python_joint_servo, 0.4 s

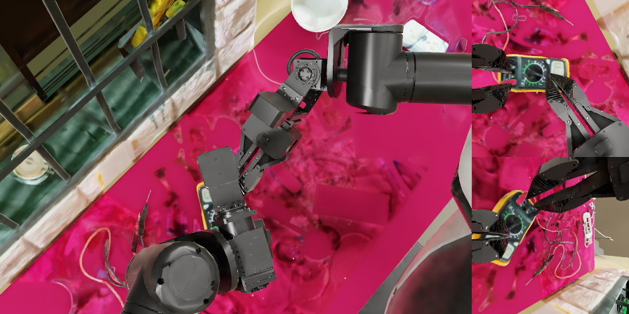R joints -15 -27 40 -95 1 16 56, 356 43 41, 0 82 -58, 100 0 1, 0. L joints -44 50 -72 -122 118 49 68, 291 88 68, 20 -17 -96, -53 -85 4, 16. Camera 170 220 978, 22 -24 -94, -74 -67 0
right.servo_j([-0.258, -0.468, 0.698, -1.663, 0.020, 0.275, 0.978])
right.gripper.move(0.000)
left.servo_j([-0.775, 0.864, -1.251, -2.132, 2.053, 0.850, 1.179])
left.gripper.move(0.016)

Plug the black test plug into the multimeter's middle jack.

left.servo_j([-0.820, 0.886, -1.253, -2.102, 1.996, 0.967, 1.072])
left.gripper.move(0.021)
